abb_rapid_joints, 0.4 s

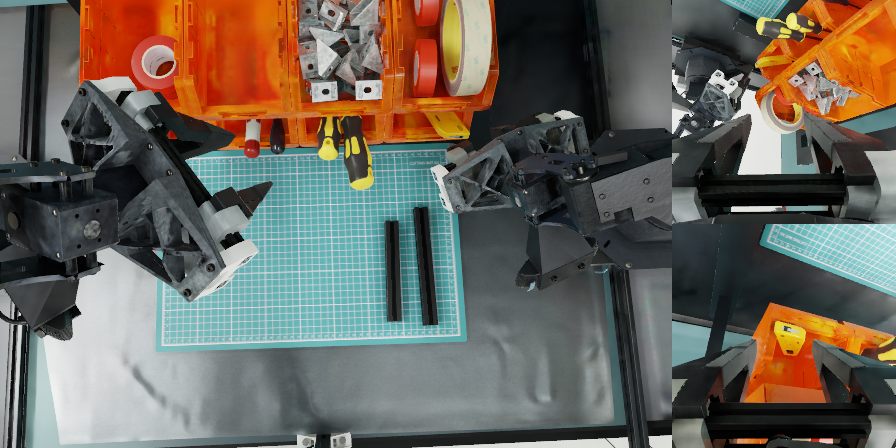R joints 16 -18 34 -32 74 -87, 34 -194 209, 49 17 -86, -37 93 -3, 45. L joints -19 0 -20 30 87 130, -37 47 401, 36 -50 -79, 82 58 1, 44. Camera -158 -29 810, 18 0 -98, -4 -100 -1
T_ROB_R: MoveAbsJ [15.6,-18.4,34.1,-31.9,74.3,-87.3], vmax, fine, tool0;
T_ROB_R: g_MoveTo 44.7;
T_ROB_L: MoveAbsJ [-19.2,-0.1,-19.7,30.2,86.7,129.9], vmax, fine, tool0;
T_ROB_L: g_MoveTo 44.1;

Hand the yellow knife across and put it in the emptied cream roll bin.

T_ROB_R: MoveAbsJ [31.8,-10.8,43.9,-55.0,79.9,-56.3], vmax, fine, tool0;
T_ROB_R: g_MoveTo 45.4;
T_ROB_L: g_MoveTo 44.3;
